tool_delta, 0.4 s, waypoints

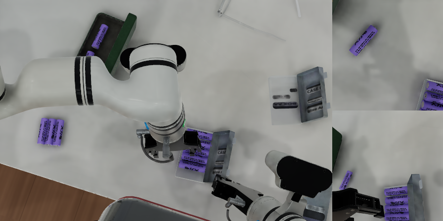R 98 958 98, -35 83 43, 86 47 -19, 9. L 13 953 154, 8 99 -12, 100 -8 4, 57. Camera 1017, 0 97 23, 100 0 0

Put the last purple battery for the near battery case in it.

R500500500500500500494 L546475489502509449502
